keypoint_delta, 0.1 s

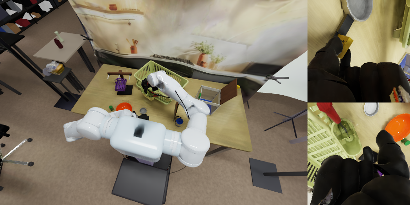R -67 770 571, -50 79 -36, 2 -40 -91, 21, tips 16 -125 206, 11 -163 189, -4 -126 111, 10 -126 101, 20 -115 89. L -88 1006 429, -17 95 25, 99 16 4, 8, tips 19 146 191, 21 157 180, -1 135 104, 16 126 89, 28 121 85. Camera 1042, 0 86 52, 100 0 0

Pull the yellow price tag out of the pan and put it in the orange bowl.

R500500500500498496500502504t500500500 L487502496501497505516499511t500500500i500500500
